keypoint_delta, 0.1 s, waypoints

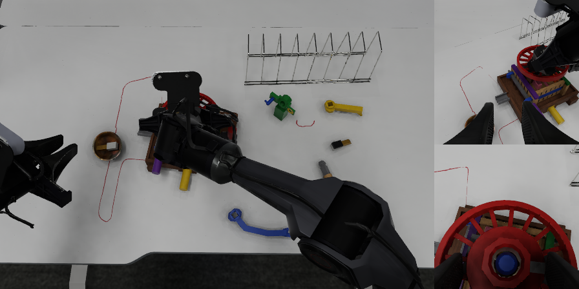R -61 715 388, 0 80 60, 100 -2 3, 69. L -249 603 272, 51 46 73, 82 -1 -57, 23. Camera 853, -1 91 42, 100 1 0

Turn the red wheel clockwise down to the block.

R522490505457498467456499521 L500501500503500497496500502
